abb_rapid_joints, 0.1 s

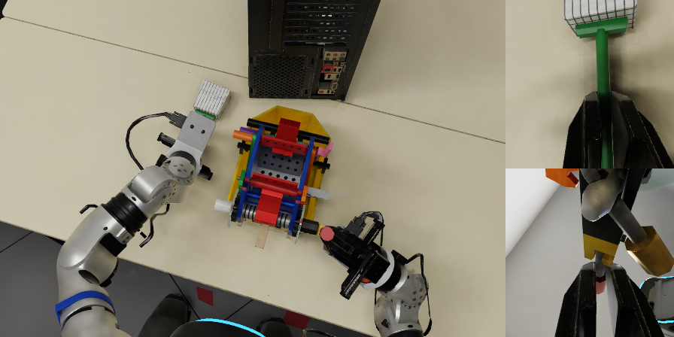R joints -26 -49 39 11 -96 54 -69, 252 -82 235, 12 79 60, -91 33 -26, 7. L joints -51 40 -37 17 -65 50 31, 402 188 14, 68 13 -72, -9 -96 -25, 9. Camera 81 -28 942, 31 10 -95, 30 -96 0
T_ROB_R: MoveAbsJ [-26.3,-48.7,39.5,11.2,-96.3,53.8,-69.1], vmax, fine, tool0;
T_ROB_R: g_MoveTo 7.1;
T_ROB_L: MoveAbsJ [-50.5,39.8,-36.8,17.1,-65.4,49.5,31.5], vmax, fine, tool0;
T_ROB_L: g_MoveTo 9.2;

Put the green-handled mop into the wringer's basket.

T_ROB_R: g_MoveTo 0.0;
T_ROB_L: MoveAbsJ [-51.4,41.0,-35.0,14.8,-67.8,52.8,33.4], vmax, fine, tool0;
T_ROB_L: g_MoveTo 0.0;
